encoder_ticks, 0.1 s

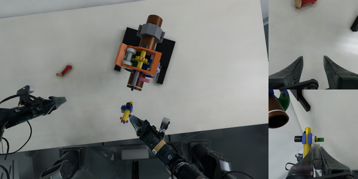R joints 75 90 -21 40 -38 99, 186 -2 133, 63 62 -47, -61 1 -80, 12. L joints 21 91 -45 -33 52 27, 275 317 105, 21 -36 -91, 26 -88 41, 47. Camera 296 -17 696, 2 1 -100, -5 -100 -1
2896,3068,1806,2507,1610,3169,12,2292,3079,1532,1675,2641,2354,47

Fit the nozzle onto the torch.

2896,3068,1806,2507,1610,3169,0,2334,3109,1502,1729,2623,2382,47
